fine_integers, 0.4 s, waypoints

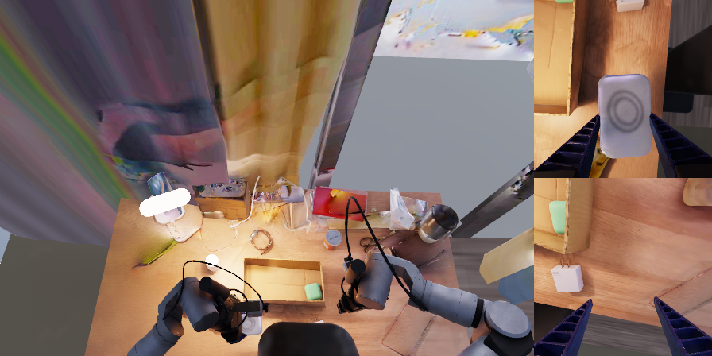R 268 -229 130, 0 0 -100, 30 -95 0, 77. L 211 107 114, -6 -42 -91, -98 -13 12, 61. Camera 72 35 1328, 46 1 -89, 3 -100 0
26814,-22919,12979,31038,4740,-28,7674,21109,10658,11367,20938,-17963,3299,6077

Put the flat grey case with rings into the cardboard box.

26820,-22923,12984,31038,4744,-34,7824,24474,1817,12323,18045,-18409,1541,1948
